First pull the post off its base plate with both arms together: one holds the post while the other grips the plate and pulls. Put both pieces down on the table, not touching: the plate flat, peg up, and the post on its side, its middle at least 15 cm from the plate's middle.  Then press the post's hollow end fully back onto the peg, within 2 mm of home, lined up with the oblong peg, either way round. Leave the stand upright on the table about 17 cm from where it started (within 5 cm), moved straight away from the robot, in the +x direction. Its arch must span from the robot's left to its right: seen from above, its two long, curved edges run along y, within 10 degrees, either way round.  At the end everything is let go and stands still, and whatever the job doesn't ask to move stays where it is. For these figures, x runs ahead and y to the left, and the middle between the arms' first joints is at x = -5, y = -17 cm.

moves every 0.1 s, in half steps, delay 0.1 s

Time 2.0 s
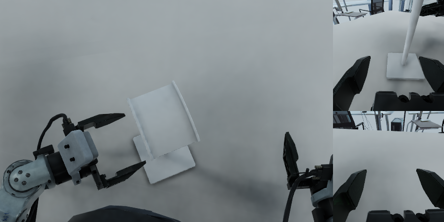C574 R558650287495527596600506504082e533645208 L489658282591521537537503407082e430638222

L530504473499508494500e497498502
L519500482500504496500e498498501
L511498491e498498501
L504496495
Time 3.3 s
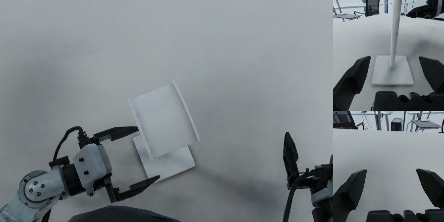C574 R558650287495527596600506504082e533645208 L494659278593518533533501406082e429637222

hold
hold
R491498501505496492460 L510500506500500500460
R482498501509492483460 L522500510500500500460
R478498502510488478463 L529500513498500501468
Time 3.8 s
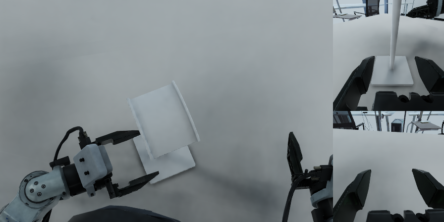C574 R557649287494525597600504505057e532645208 L495659278593518533533501406058e429637223

R483496503509490483482 L523502507498498501487
R481496504509490483493 L523502507
R480498502509490481500 L527502510
R476498503512488477500 L531500514
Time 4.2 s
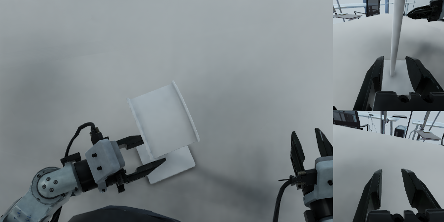C574 R554649287490521597599492512030e531645206 L499658280592518534534501406036e431640225

R482498501509492483500 L522502510
R478498502511490480500 L512504505498500501465
R473496502514486476500 L503504501498500501465
R476498503513488479500 L501504502498500501480
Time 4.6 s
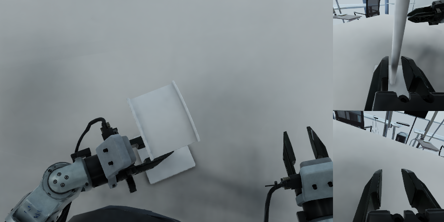C574 R550649287486516598596479517030e531645204 L503658281592518534534501406015e433641227

R474496504512486477500 L501502502498500501491
R472496503514486473500 L501502502498500501491
R475498501512488477500 L501502502498500501491
R472498500514488476500
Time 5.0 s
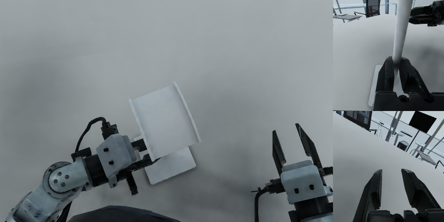C574 R545648288480511597590463522030e531644203 L503658281592518534534501406010e433641227

R470498501514486473500
R475500501510488478500
R477500500511488480500 L500490500
R478496502511488480500 L500478500
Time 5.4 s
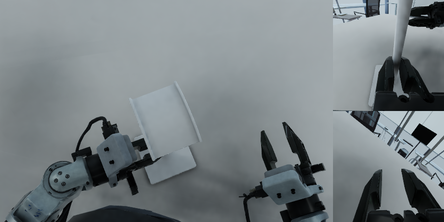C574 R540649288474507596582449526030e532644203 L503658282592519534534501406010e433641228

R475496501514486476500 L500468500
R482496501509492483500 L500470500
R482498501509492483500 L503466505504498495491
R480496502510490482500 L502464511504496495491
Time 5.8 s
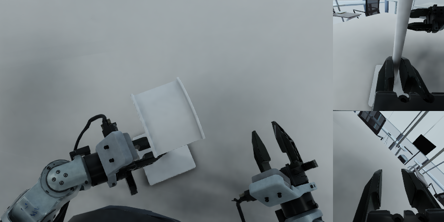C574 R537649288468505595573438528030e534644203 L503655281592521533534500406010e432641228

R476496503513488479500 L503460512502496496491
R474496504513486479500 L504460519502492496491
R474496504514486476500 L506462522502490496491
R475496501514486476500 L505464525504488495491
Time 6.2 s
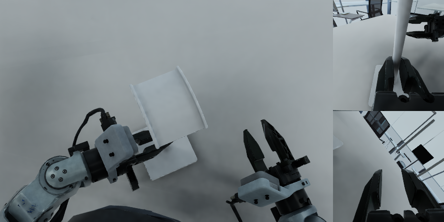C574 R532648288461503592562427528030e535644204 L503651284591521537538500407010e432641230

R475498501514488476500 L505464525504490495491
R475498501512488477500 L505466525502490496491
R474496504512488477500 L506466526502488496491
R485496502510492485500 L503474517502492496491
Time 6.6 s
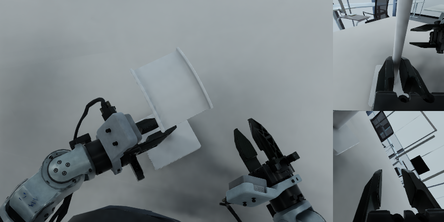C574 R528648288454502589548416526030e537644206 L504647288588521543544500410010e434642233

R485498502510492485500 L503474517502492496491
R482498501510490482500 L503470521503492498491
R476496503513488479500 L506466526504490495491
R478496502513488479500 L506468526502490496491
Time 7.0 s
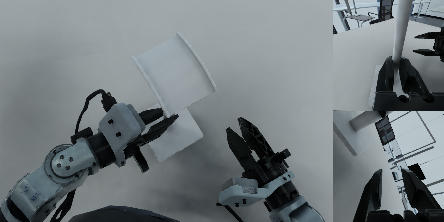C574 R525648289449502586536410523030e538644207 L505644291585521548549500413010e436643237

R479496503511488480500 L505470525502490496491
R480496502509490481500 L505470520503490498491
R483496503510492485500 L504474519502492496491
R485494502511492487500 L503474517502492496491e503496524
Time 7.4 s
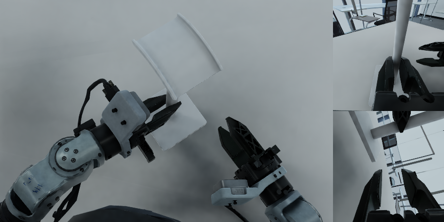C574 R521649289444504582523405520030e540644209 L505640295582521553554500416010e439644241

R488492503511492487500 L503474517504492495491e500494523
R489494502509494488500 L504476514502494496491
R489494502507494489500 L507478512502496496491
R489492502508494490500 L504480514502496496491
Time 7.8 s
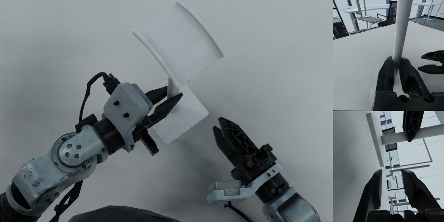C574 R518649289440505580514402517030e540644210 L506638298580521556557500418010e439643244

R490492503508494490500 L501478513504496495491
R495492503508496493500 L503480512504496495491
R495492503506496494500 L503482512502496496491
R495492503506498494500 L503480512502496496491
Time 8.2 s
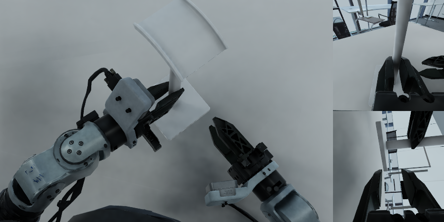C574 R517649289438506578508401514030e541644211 L506637299579521558559501419010e441643246

R492490502508496493500 L503482512503496498491
R492490502508496493500 L501480513505494497491
R492490502508496493500 L503480512504494495491
R495492503506496494500 L502480511502496496491e499494514
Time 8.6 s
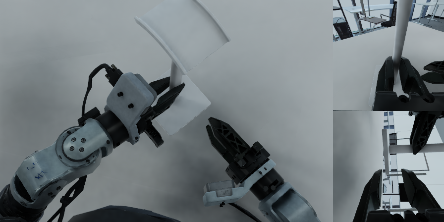C574 R515649289436507577503401512030e541644211 L506636301577521560561501421010e442643248

R495492503505496492500 L504480511502496496491e498492517
R493492504507496491500 L503480512
R493492504508496493500 L504482511503498494491
R495492503506498494500 L502482511504498495491
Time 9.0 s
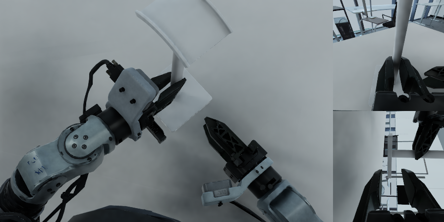C574 R514649289434509575498400509030e542644212 L507634302576521561563501422010e442643250

R498492501 L501484509504496495491
R501492502 L501482506504498495491
R502494503 L502484503
R504496502 L502484503
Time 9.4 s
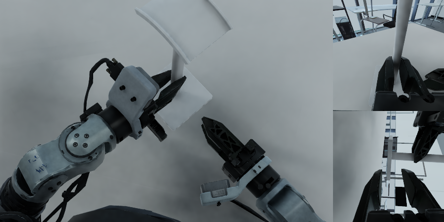C574 R513648289434509574495400508030e542644212 L507634303576521562563500423010e443643250

R504494502 L501484506505498497491
R502494503 L500486504
R502494503 L499490503
R501494502 L500494500
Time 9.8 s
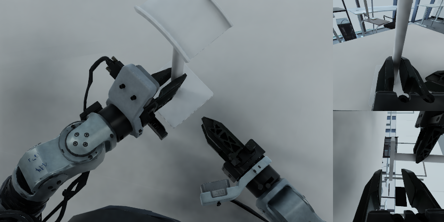C574 R513648289434509574495400508030e542644213 L507633303575520563564501423010e443642251

L500496500
hold
hold
hold
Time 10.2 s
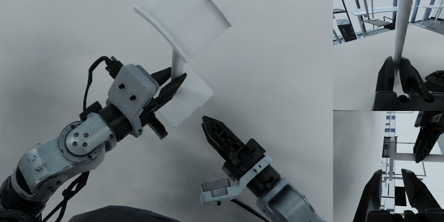C574 R513648289434508574496400507030e541644213 L507632303575519563564501423010e443642251

hold
R483502519501500502495
R465502539500500500495
R453510551497500499495
R457514546496500498495
R467516535495500496495
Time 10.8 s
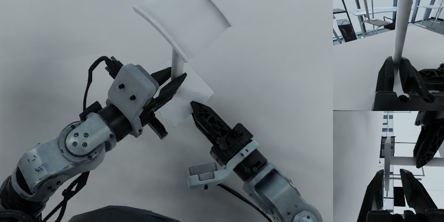C574 R508646296434506575497400505024e539644218 L507632303575519563564501423010e443642251

R481514518498498497495
R490510506498498497495
R493508500499498498495
R495504499499498498495
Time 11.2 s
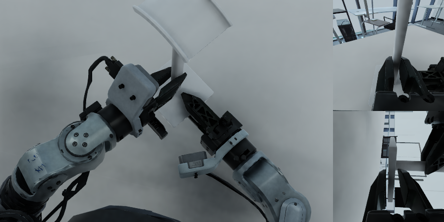C574 R505648300434507575497400507017e537644221 L507632303575519563564501423010e443642251

R495504499499498498495
R495504499499498498495
R496502500500498500495
R496502500500500500495
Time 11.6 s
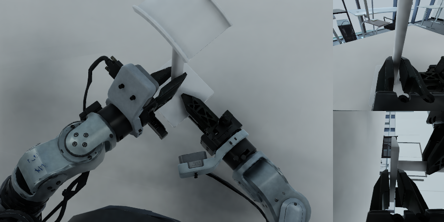C574 R505648300434508575496400507010e537644221 L507632303575519563564501423010e443642251

R497500499500500500495
R500500500499500498495
R500502500499500498495
R500508500500500500508
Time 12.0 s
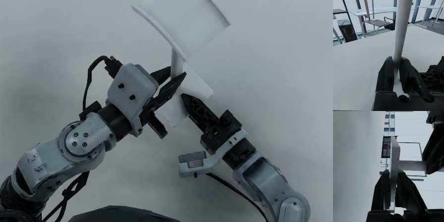C574 R505648300434508575496400507009e537644221 L507632303575519563564501423010e443642251

R500514500
R500518500
R500520500
R500526500
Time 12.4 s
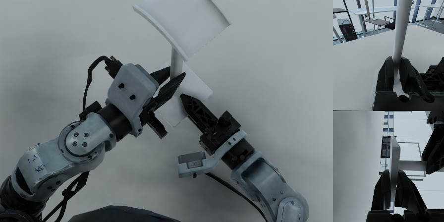C574 R505649300434506575497400505009e537644221 L507633304575520564565501424010e443642251

R502530499 L502496499
R502526499 L502496499
R502514499 L502500499
R502512499
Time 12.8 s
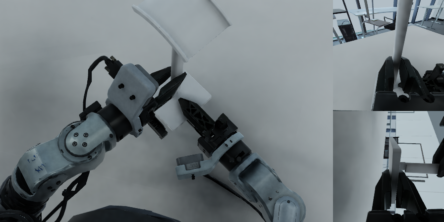C574 R504653299434508574495400507008e538644221 L507632303575519563564501423010e443642251

R503516501
R503516501
R503514501
R504506502
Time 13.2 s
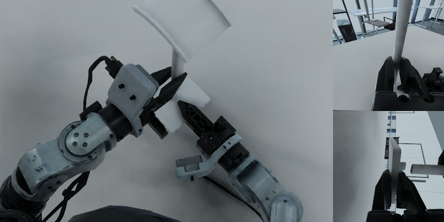C574 R504656299433508574496400507008e538644221 L507632303575519563564501423010e443642251

R504500502
R504498502
R504496502
R504496502
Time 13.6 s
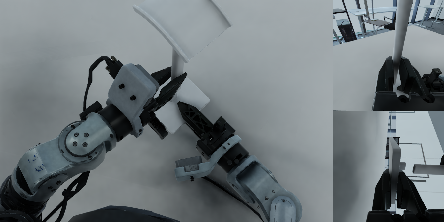C574 R504657299434508574496400508008e538644221 L507632303575519563564501423010e443642251

R504498502
hold
hold
hold
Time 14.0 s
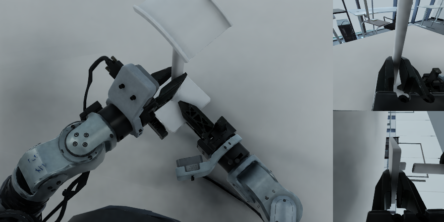C574 R504657299434508574496400507008e538644222 L507632303575519563564501423010e443642251

hold
R500498500499500498490 L491502508498500501491
R500500500 L481504516497502502491
R500500500496500498493 L474506522496500505491
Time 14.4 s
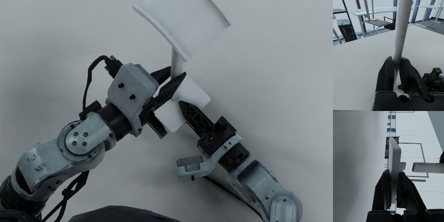C574 R505657299434508575496400507007e538644222 L506632304575519563564501423010e442642251

R499498498496500498493 L474506522496500505491
L473504521495500503491
R497498499496498498493 L473506521495500503491
R499504498495500496493 L471510514491500508491
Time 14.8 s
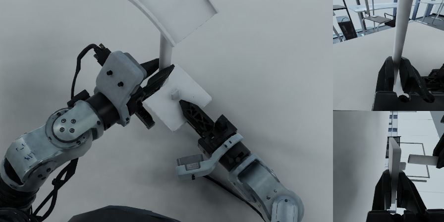C574 R505656300434511575494401509007e538644222 L502633307575523562564501423010e440640253

R499502498494500494493 L470516508488500514491
R500500500494500494493 L469520502483500519491
R500504500492500495493 L470520501484500516491
R500504500494500497493 L470520501484500516491
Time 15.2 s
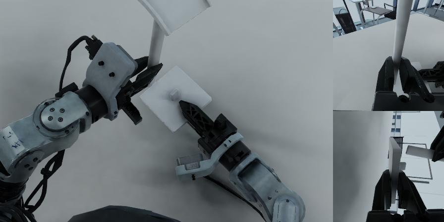C574 R505657299434515574491401512007e538644222 L497636308573534559562501422010e437637255

R500502500495500496493 L469520502483498519491
R500502500494500494493 L468520500483498519491
R498500501495500496493 L469522499482500517491
R498500501495500496493 L468522500484500516491e478470513
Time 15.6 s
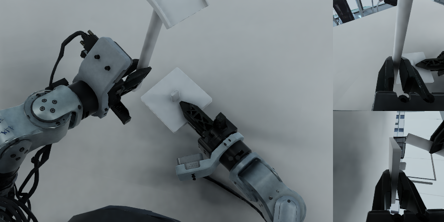C574 R505658299435519574488402515007e538644222 L492639308569547555562501422010e436634258

R498500501495500496493 L469520502482500517491e475464512
R500500500494498494493 L469522499482500517491
R498500501494498494493 L476520498483500515491
R497500499495498496493 L471522498484498516491
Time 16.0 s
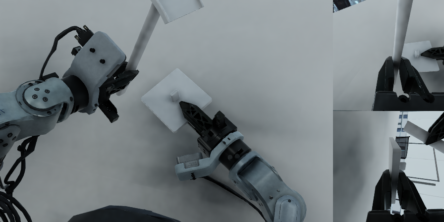C574 R505658299435523573486403518007e538644222 L487643308564559550561500421010e432628261

R500502500495500496493 L470520501483498519491e479460512
R500504500494500494493 L466522501483498519491e477452511
R500504500494500494493 L472520500483500515491
R498504501494500494493 L477518500482500513491
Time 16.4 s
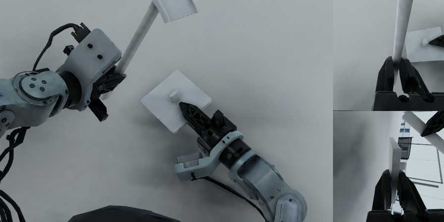C574 R505659299436527572483404521007e538644222 L482646307555571544561501421010e430622263

R498502501495500496493 L470516501484498516491
R499504503495500496493 L465522500483498519491e489460509
R499504503495500496493 L467520499484498516491e488458507
R498504501494500494493 L470518501483498515491
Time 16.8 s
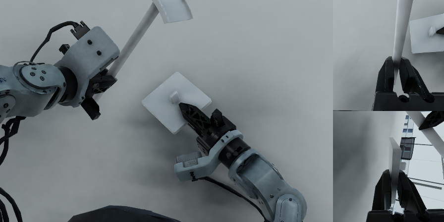C574 R506660299437530571481405524007e538644222 L477649307547580537561501421010e429618265

R498506501494500494493 L476520498483498515491
R498504501494500494493 L466520501483498519491
R497506499495500496493 L463518503486496520491e501466509
R497504499495498496493 L462518506486496520491e501462509
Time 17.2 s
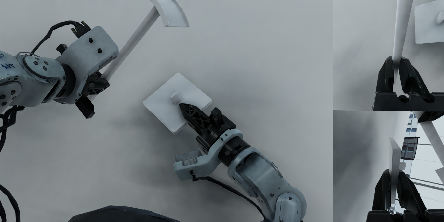C574 R506661299438535570478406527007e537644223 L473652306539588527559498420010e430613267

R497504499494498494493 L464520502484496516491
R497506499494498494493 L467524499481498516491
R497508499494500494493 L462518506486496520491
R496506500494500494493 L462516506486496520491
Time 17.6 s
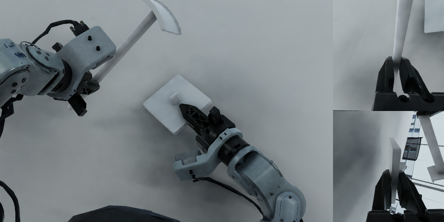C574 R506662298439538569476408530007e537644223 L468656305530594518559497419010e431608269

R498506501494500494493 L463518503486496520491
R498506501494498494493 L461518504486496520491
R497504499495498496493 L464516505488496519491e513474511
R497506499494498494493 L462516506488496519491e514474512
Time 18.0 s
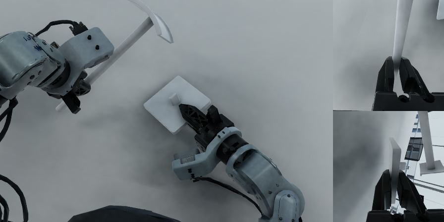C574 R506662299440541568474409532007e537643224 L463658305518598510559497419010e434606272

R497508499492500495493 L463520501485496518491
R497508499492500495493 L464522498483496519491
R497508499494500494493 L465516507488496519491
R498506501494498494493 L466516509490496518491
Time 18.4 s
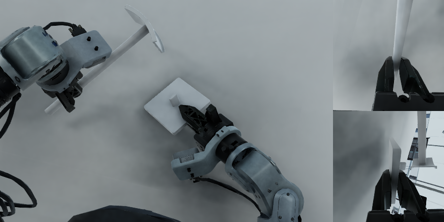C574 R506664298441545567471411535007e537643224 L458662304507600500559495419010e437603275

R498506501494498494493 L467518510491496517491
R497508499492500495493 L468520509491496517491
R499510498492500495493 L474514511494496513491
R499508498494500494493 L481516511500496507491
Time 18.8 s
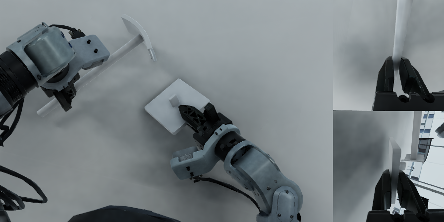C574 R506664298442549565469413538007e537643225 L454666304497600491559494419010e441604277

R497508499494498494493 L487520513
R499508498493500492493 L492526510e505506501
R497506499494500494493 L495518512e505500501
R497506499495500496493 L499512505
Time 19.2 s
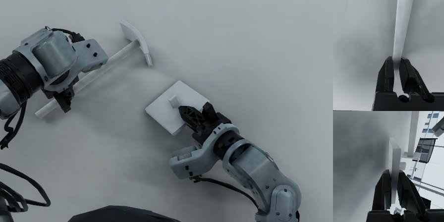C574 R506665298444552564466415540007e537643226 L452670304495599491559495420010e442605277

R498506501 L500508507
R498504501499498498533 L499504505502498499527
R498504501499498498533 L496500505500496500527
R499504498499498498524 L496498505502496499520
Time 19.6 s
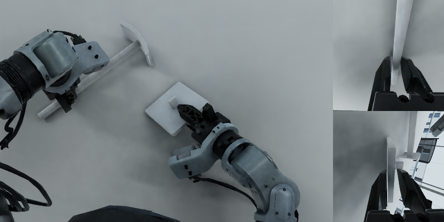C574 R506666298444553564466415541025e536643226 L452672305495599491559496419024e443606277

R499506498496500498505 L497496506
R499506498 L497496506
R499506498 L497496506
L499496505
